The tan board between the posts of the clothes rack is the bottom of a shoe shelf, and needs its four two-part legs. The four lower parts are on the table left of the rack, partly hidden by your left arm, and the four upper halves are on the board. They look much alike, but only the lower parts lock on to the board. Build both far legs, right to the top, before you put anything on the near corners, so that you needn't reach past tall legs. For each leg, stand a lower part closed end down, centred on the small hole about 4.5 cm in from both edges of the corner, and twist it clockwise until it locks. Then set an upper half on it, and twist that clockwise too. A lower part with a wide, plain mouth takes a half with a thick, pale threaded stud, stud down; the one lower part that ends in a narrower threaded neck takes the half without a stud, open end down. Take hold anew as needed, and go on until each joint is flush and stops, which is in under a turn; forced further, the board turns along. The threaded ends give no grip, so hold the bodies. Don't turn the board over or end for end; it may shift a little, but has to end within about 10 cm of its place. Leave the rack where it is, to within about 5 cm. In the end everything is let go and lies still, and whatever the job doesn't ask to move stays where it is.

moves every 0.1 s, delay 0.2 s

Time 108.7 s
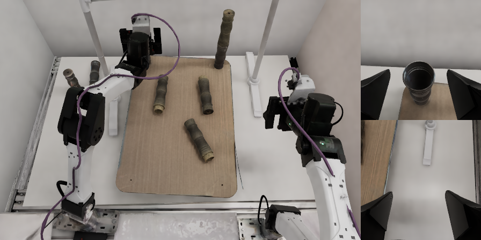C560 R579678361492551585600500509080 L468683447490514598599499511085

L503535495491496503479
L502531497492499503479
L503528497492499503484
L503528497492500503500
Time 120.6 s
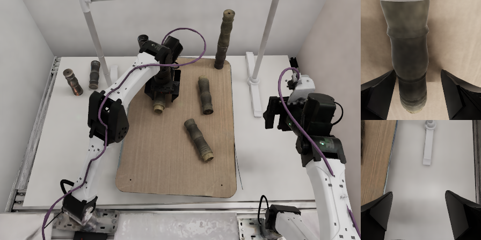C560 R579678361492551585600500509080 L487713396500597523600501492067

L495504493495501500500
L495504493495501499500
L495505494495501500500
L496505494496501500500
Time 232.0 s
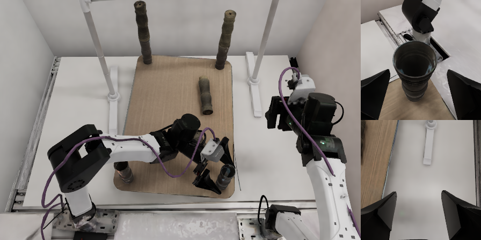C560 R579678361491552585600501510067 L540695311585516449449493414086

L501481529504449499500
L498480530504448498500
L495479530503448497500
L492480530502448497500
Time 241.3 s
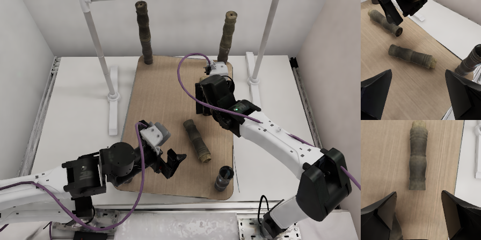C560 R529690379494559580600497509067 L500672329575522563565493424080

R498491506503503502500 L435509539491482510500
R498492505503502501500 L433506536492483509500
R498492505503502501500 L433501534494484507500
R498493505503502501500 L431496533496484506500
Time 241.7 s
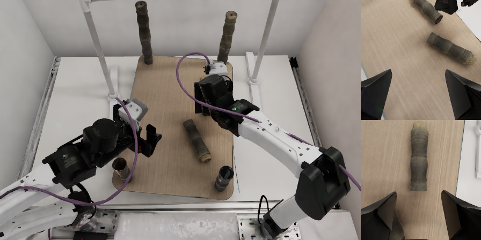C560 R528690379495559581600498508067 L481675344557535574580493441080

R498496503 L431494533498485506500
R498499502 L434495531498485506500
L435497532498486507500
L444498527498487506500
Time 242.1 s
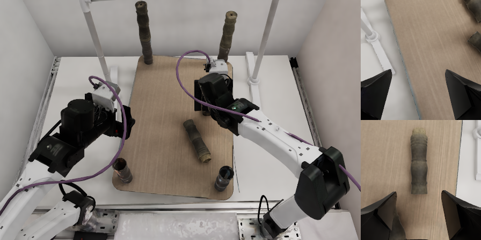C560 R527688380496557582600499506067 L456677358536545582593494463080

L450497523499489506500
L465494516500492505500
L474492511501494505500
L484490506502496504500
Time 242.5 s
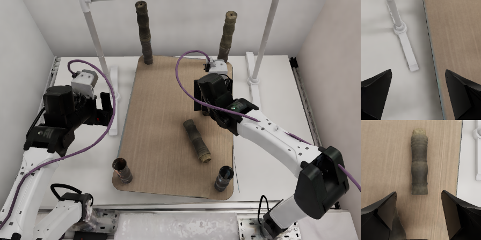C560 R527688381496556582600499505067 L439680366522552583597496477080

L489489503503497503500
L490488502504497503500
L491488502504497503500
L491488502504497503500
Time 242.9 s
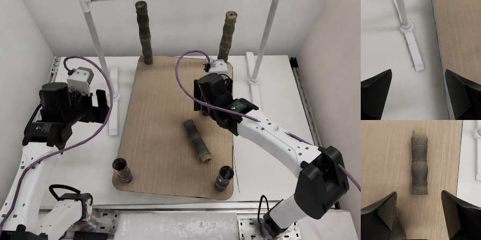C560 R527688381496556582600499505067 L436681368519554582598496479080

L491488502504497503500
L491488502503497503500
L493490502503497502500
L495494500502498502500
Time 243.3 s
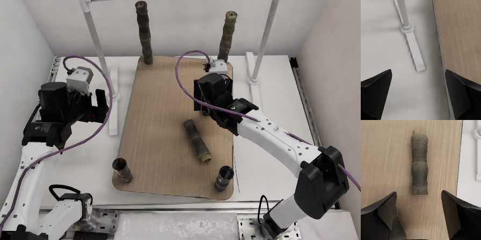C560 R527688381496556582600499505067 L435680368519553583598497479080

L497499499
L498501499
L499502500
L500503500
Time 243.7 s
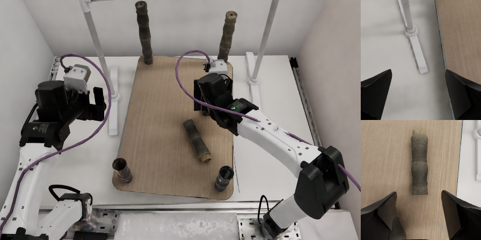C560 R527688381496556582600499505067 L434678368517551584598499481080

L500503500
L501503500
L501503500
L501503500
L501503500
L501503500
R498516511489498500500 L501503500
R496531522478496500500 L501503500
R496542535470497499500 L501502500
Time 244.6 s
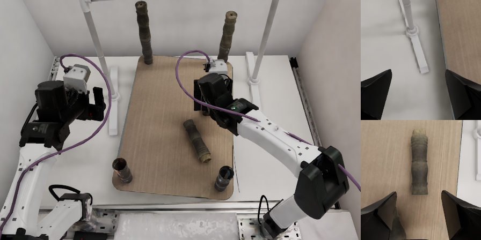C560 R527688381496557582600499505067 L434677368516551585598500481080

R503551538466498498500 L501502500
R507551531465499497500 L500502500
R506547526466498498500 L500502500
R506540515471498498500 L501502499
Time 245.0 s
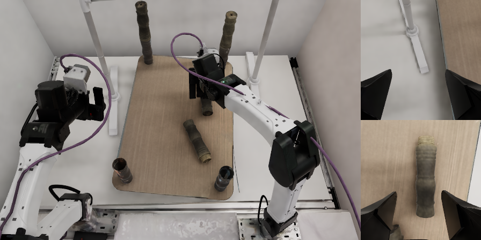C560 R524696394495570571600500507067 L434678368516551584598500481080

R508537505475499498500
R511533493479499497500
R510526491482499497500
R509519492486499498500
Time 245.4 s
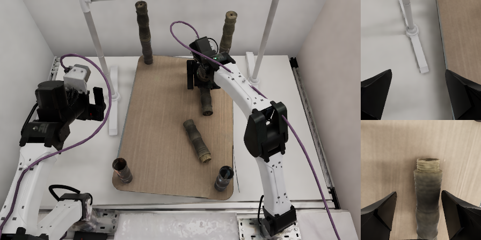C560 R523708407496585552600501506067 L434678368516551584598500481080

R509514494490500498500
R510510493492500499500
R510507492493500499500
R509505494494500499500
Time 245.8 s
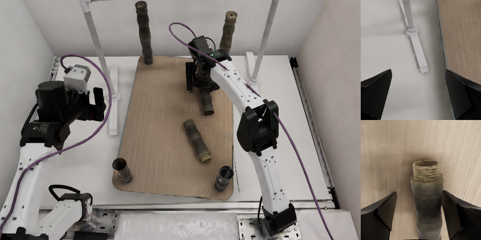C560 R523713407497590544600500507067 L434678368516552584598500481080

R509505495495500499500
R510506495495500499500
R510507494495500499500
R509507495495500499500
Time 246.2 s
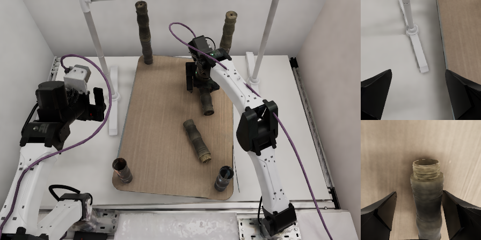C560 R523713407497590543600500507067 L434678368516552584598500481080

R506506496496500499500
R502505496
R499502498
hold
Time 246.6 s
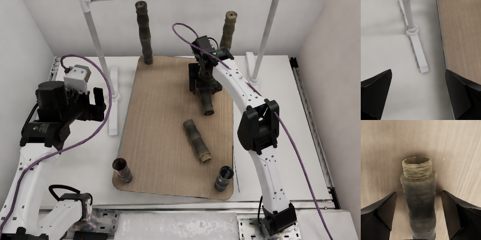C560 R525714406498592540600500506067 L434678368516552584598500481080

hold
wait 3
R499501499500499500460
R500501499500500500460
R501501500500500499460
